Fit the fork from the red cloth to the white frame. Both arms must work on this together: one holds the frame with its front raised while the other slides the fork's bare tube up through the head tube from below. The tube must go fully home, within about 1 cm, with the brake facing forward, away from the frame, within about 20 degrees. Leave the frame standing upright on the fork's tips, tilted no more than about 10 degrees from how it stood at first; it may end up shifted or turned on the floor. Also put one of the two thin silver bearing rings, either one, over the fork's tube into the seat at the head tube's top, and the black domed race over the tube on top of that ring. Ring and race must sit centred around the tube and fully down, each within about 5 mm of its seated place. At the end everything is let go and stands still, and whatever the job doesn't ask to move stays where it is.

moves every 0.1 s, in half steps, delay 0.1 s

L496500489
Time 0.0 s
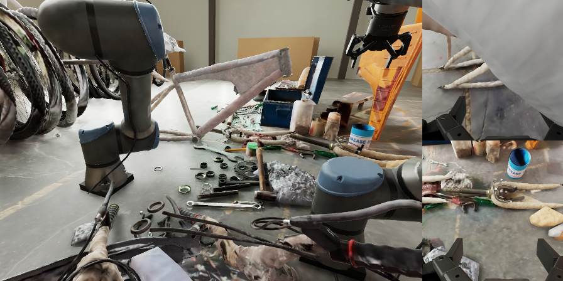C522 R629512435520588543592498461088 L422513520518587545592501461087

L492500475
L483500446
L477500425
L464494409501498502500
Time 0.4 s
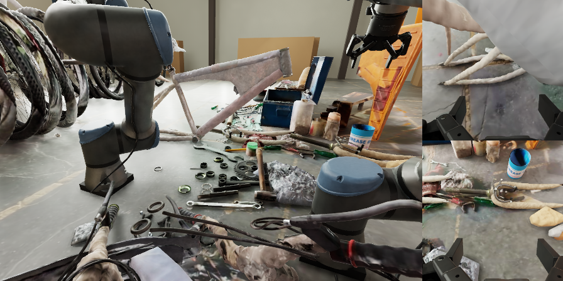C522 R629512435520588543592498461088 L420513514518587545592501461087

L456488410502498506500
L432466436508494514500
L415448463512492521500
L400430498515490528500
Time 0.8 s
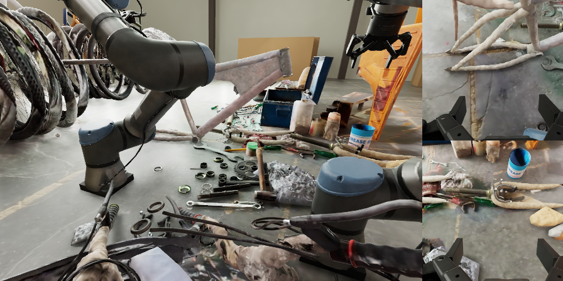C522 R629512435520588543592498461088 L410509500513587548593506463087

L400424518514488531500
L399422533515488533500
L398424536514486531500
L398424536514488531500
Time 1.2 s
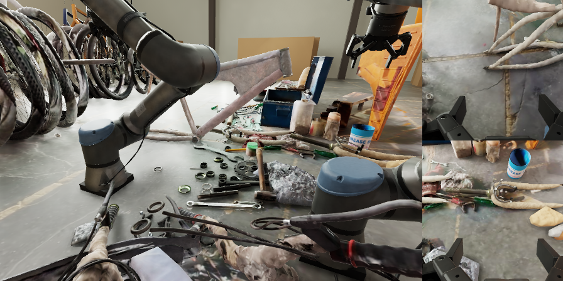C522 R629512435520588543592498461088 L392496503492583556592527472087

L398422536514488531500
L398422536514488531500
L398422536517486532500
L401424537516488530500
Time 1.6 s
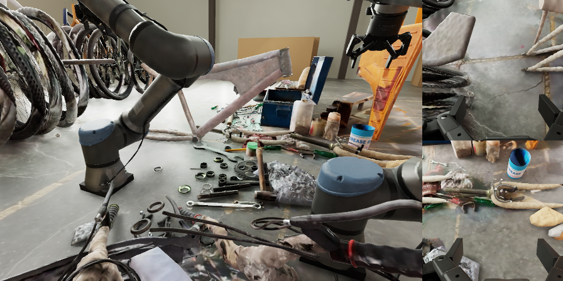C522 R629512435520588543592498461088 L373482509472574562586548482087

L402424534514488531500
L417438530512490525500
L430446525511490522500
L455466516508494514500
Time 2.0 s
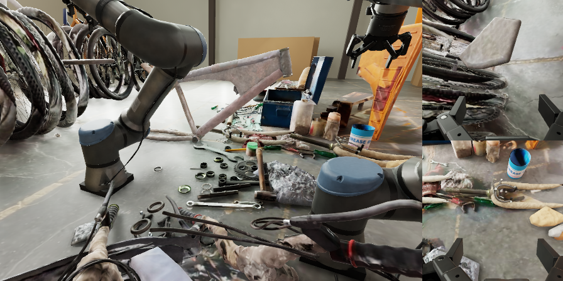C522 R629512435520588543592498461088 L357469515455561565577564494087

L468478512504496509500
L487490505
L493496503
hold
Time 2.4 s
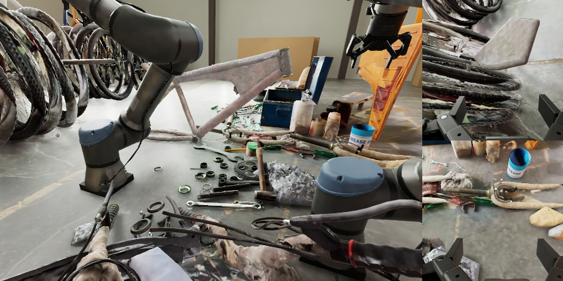C522 R629512435520588543592498461088 L351465517450557565573568497087

hold
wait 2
L503516503500502496500
L504534505502502493500
L510578509501506487500
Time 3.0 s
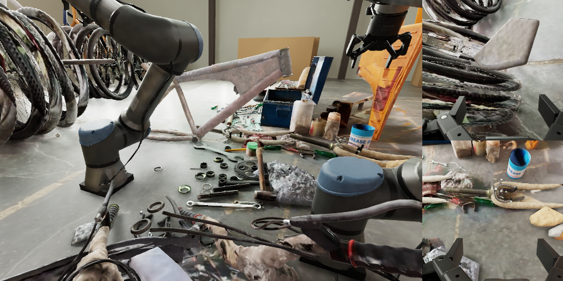C522 R629512435520588543592498461088 L352466517451557566574567497087

L514606514502508482500
L517632517501510476500
L518636519503510475500
L517640517503512475460
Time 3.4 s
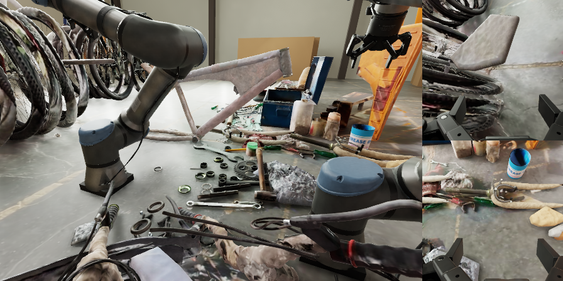C522 R629512435520588543592498461088 L354486520462562569581558494087

L518640519503512475460
L517638517502512473460
L518638519502510473460
L517638517503510475460
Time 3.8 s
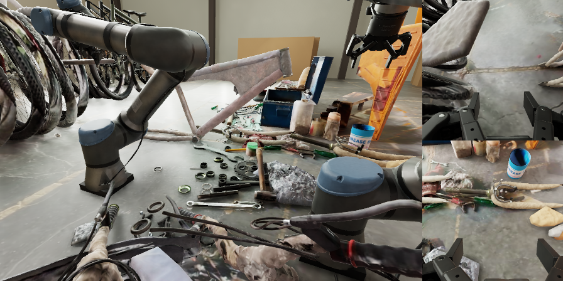C522 R629512435520588543592498461088 L357511523477565572589544488052

L518640519503510475460
L515640518503512475463
L516640519501512474479
L518640519501512474492
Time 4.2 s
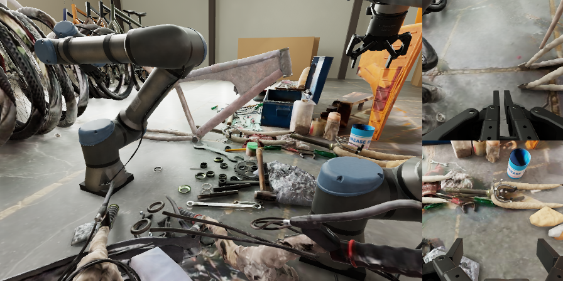C522 R629512435520588543592498461088 L361536526493566574594530483004

L518640519501510474500
L520640518503510475500
L517638517503510475500
L518636519503510475500
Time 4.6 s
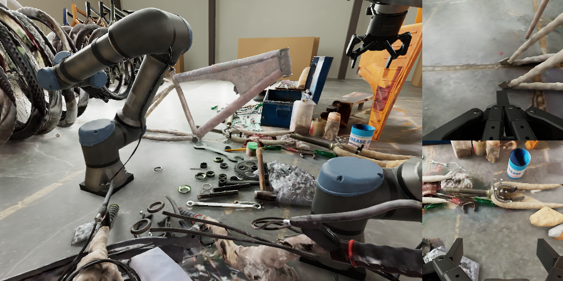C522 R629512435520588543592498461088 L364561530508566575596515476000

L517632521502510478500
L521622526502508482500
L522614530501508485500
L523600536500504489500
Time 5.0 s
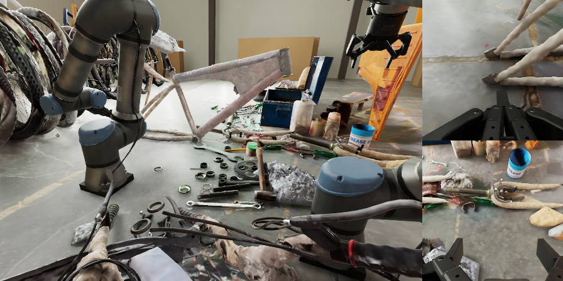C522 R629512435520588543592498461088 L367584534521563575596503471000

L522590541500502494500
L521572537
L517560532
L511540522
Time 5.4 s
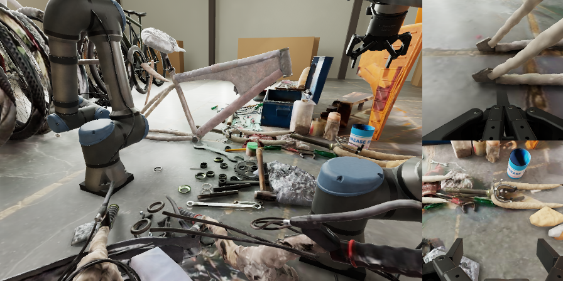C522 R629512435520588543592498461088 L370599541524562575595500470000

L508526514
L504510505
L503506501
hold
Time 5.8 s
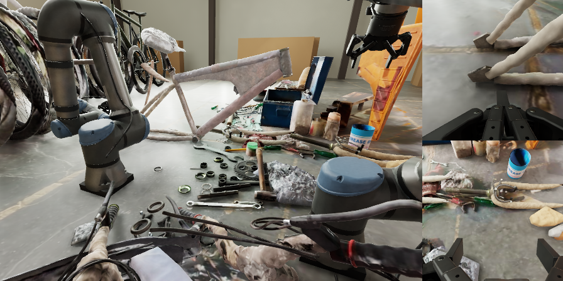C522 R629512435520588543592498461088 L371604543524562575595499470000

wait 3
L498504505
L494508513
L492512518
L492512518
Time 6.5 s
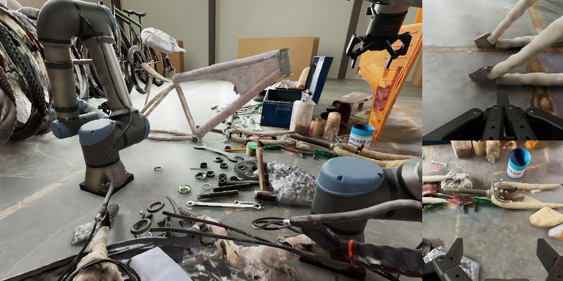C522 R629512435520588543592498461088 L371605545524562575595499470000

L493512516
L493510516
L493512516
L493512516
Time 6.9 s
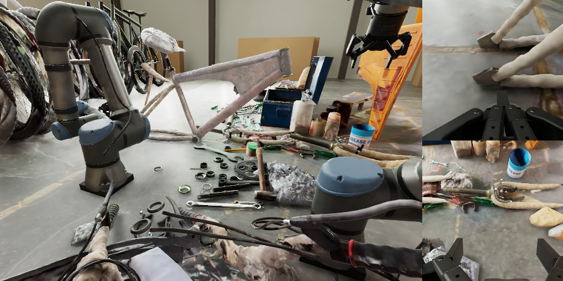C522 R629512435520588543592498461088 L369607547524562575595499470000

L493512516
L493510516
L491510516
L491512516
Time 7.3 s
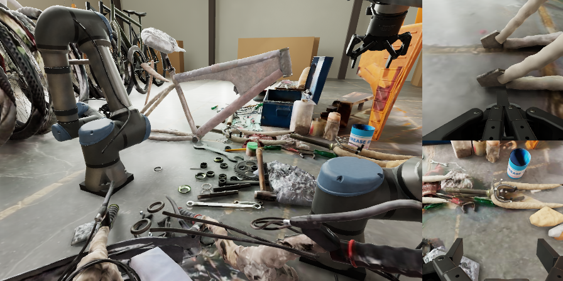C522 R629512435520588543592498461088 L368609550524562575595499470000

L491512516
L494512517
L494510517
L496510517
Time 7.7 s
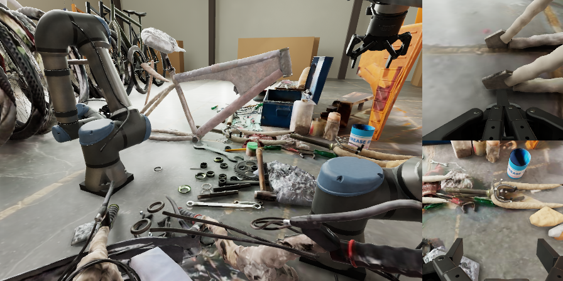C522 R629512435520588543592498461087 L366611553524562575595499470000

L496508519
L499508520
L502506521
L503504518
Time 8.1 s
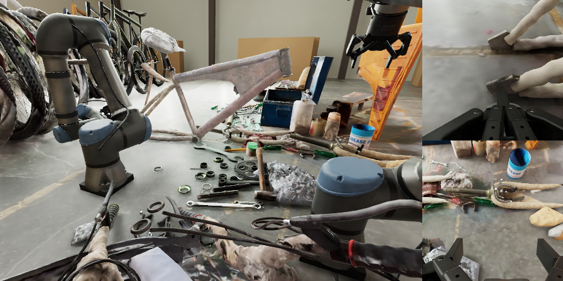C522 R629512435520588543592498461087 L366612557524562575595499470000

L504502520
L504500520
L505500519
L505500519
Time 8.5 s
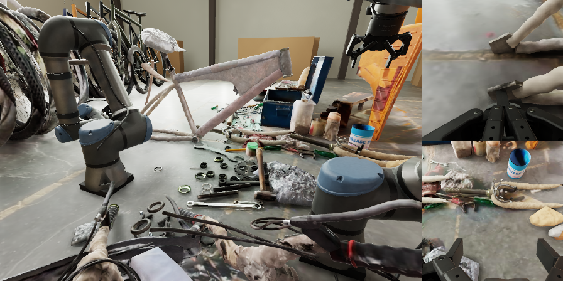C522 R629512435520588543592498461087 L366612560524562575595499470000

L505502519
L505502519
L505502519
L505500519
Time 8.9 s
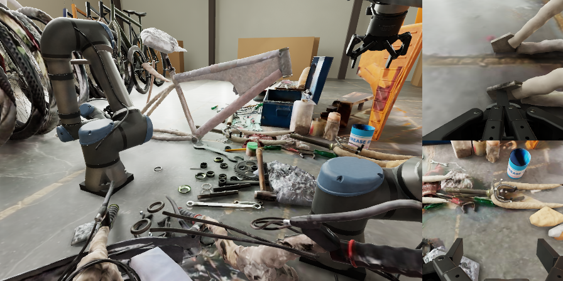C522 R629512435520588543592498461087 L367613564524562575595499470000

L505500517
L502500512
L503502507
hold
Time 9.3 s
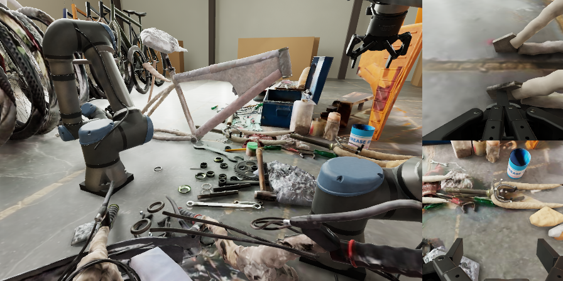C522 R629512435520588543592498461087 L368613566524562575595499470000

hold
hold
hold
L498492490
L495482481
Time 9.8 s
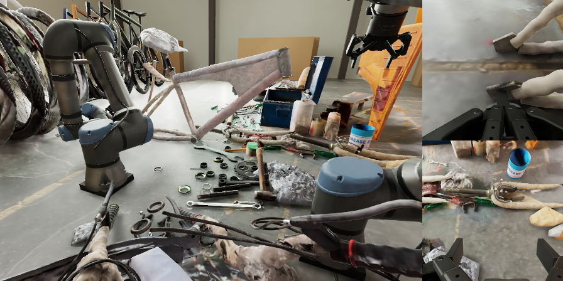C522 R629512435520588543592498461087 L368613567524562575595499470000

L488460458
L484444442
L496424424503504501500
L511416418503508503500
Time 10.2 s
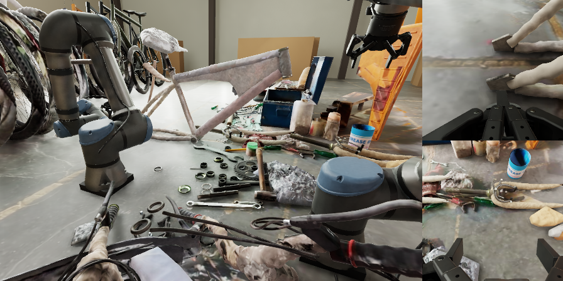C522 R629512435520588543592498461087 L366606559525562575595499469000

L549412423507516506500
L574414430507522508500
L597416436508526510500
L600416437508526510500
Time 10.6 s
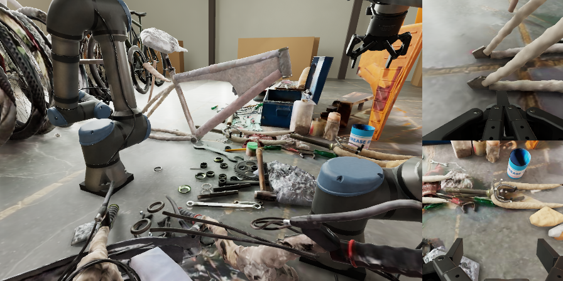C522 R629512435520588543592498461087 L375590545531560574591503459000

L605418438508528510500
L605418440508528510500
L605420440508528510500
L603418440508526510500
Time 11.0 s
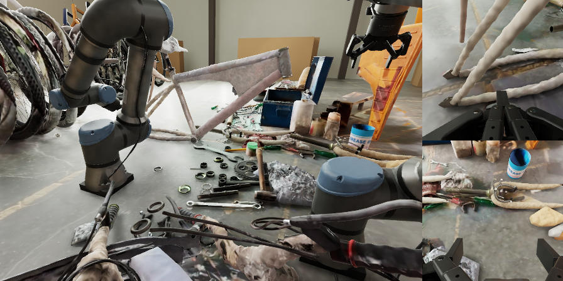C522 R629512435520588543592498461087 L395576534540559570583510444000

L603418440508528510500
L604416442508528510500
L606418446510528509500
L609418449508528510500
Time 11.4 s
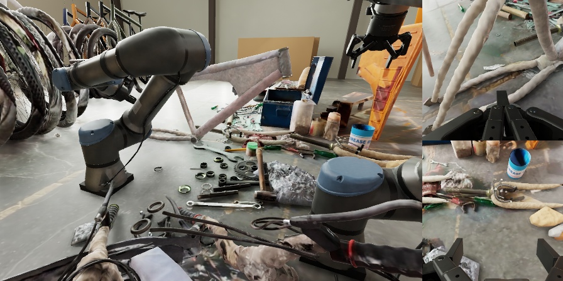C522 R629512435520588543592498461087 L414561523549558565571517432000

L610420453508528510500
L613418454508528510500
L613420458507528508500
L616418461509528507500
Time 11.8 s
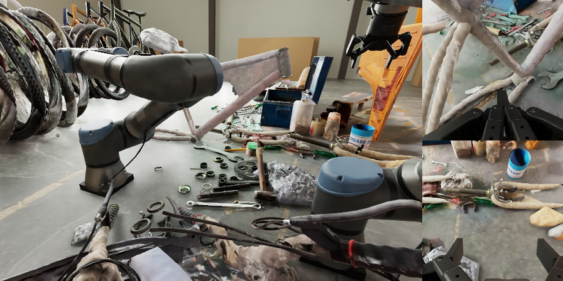C522 R629512435520588543592498461087 L434546514556558559557525421000

L615420466507528508500
L616420468508528510500
L618420471508528510540
L618420473507528508540
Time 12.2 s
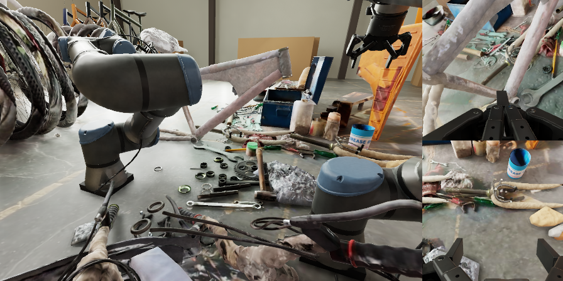C522 R629512435520588543592498461087 L455532508563558551540532414000

L620420477507528508540
L621420479507528508540
L620422483507526508540
L621424485507526508537
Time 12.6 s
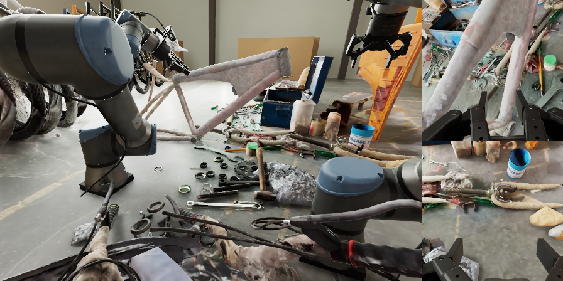C522 R629512435520588543592498461087 L476517504568559542523538410043

L622424489505526509525
L622424489507528508512
L620422490507526508500
L620422490507526508500
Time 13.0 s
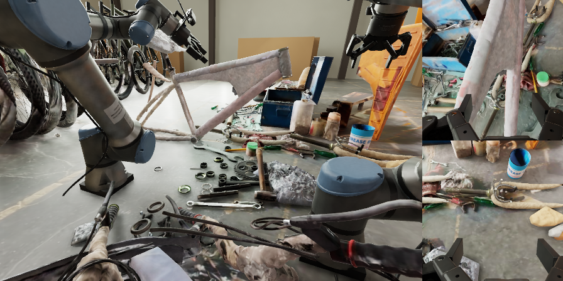C522 R629512435520588543592498461087 L499503502572561533505542410074

L623424491507526508500
L623426491507528508500
L626448494507524508500
L629468499505522509500
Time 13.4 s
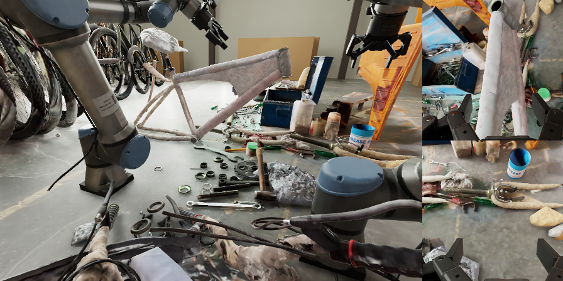C522 R629512435520588543592498461087 L521489500573564524488547412074

L608510507504512505500
L585534514501506502500
L547542512
L531530509
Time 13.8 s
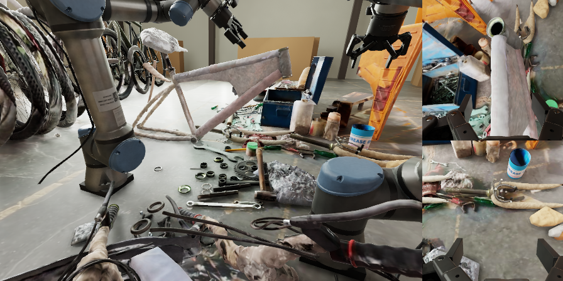C522 R629512435520588543592498461087 L539491501573565520480548414074

L512510504
L505508502
hold
hold
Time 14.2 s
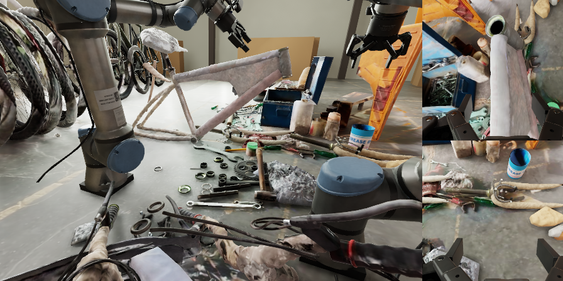C522 R629512435520588543592498461087 L542493502573565519480548414074

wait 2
L509506501500500500491
L517512504500500500491
L537528507500500500491
L549538511
L554544511
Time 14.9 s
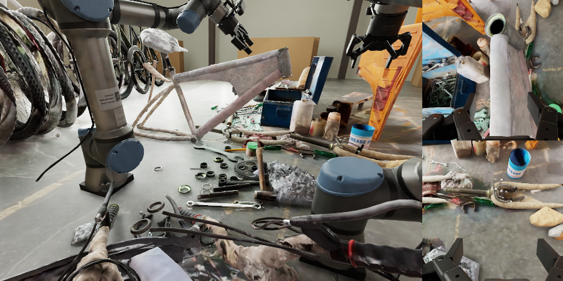C522 R629512435520588543592498461087 L546497503573565519480548414065

L548540513
L539532511
L533526508
L521516505
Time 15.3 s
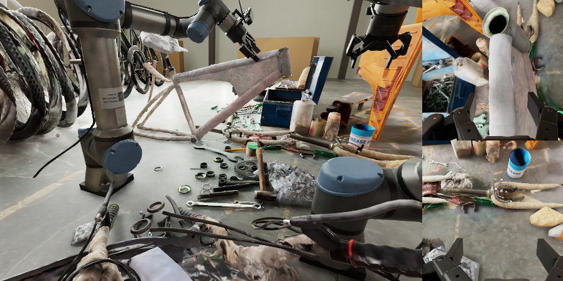C522 R629512435520588543592498461087 L554504505573565519480548414065

L515510505
L505504502500500500460
L503502501500500500460
L502500499500500500460
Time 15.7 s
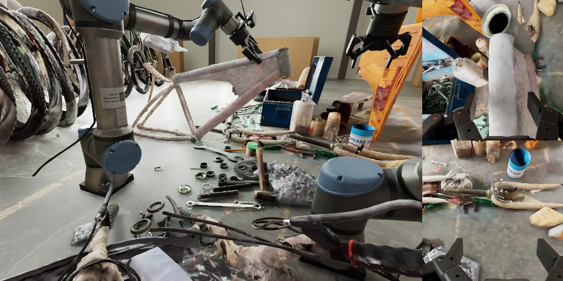C522 R629512435520588543592498461087 L557506506573565519480548414057

L502500499500500500460
L500500500502500499465
L500500500500500500465
L500500500500500500465
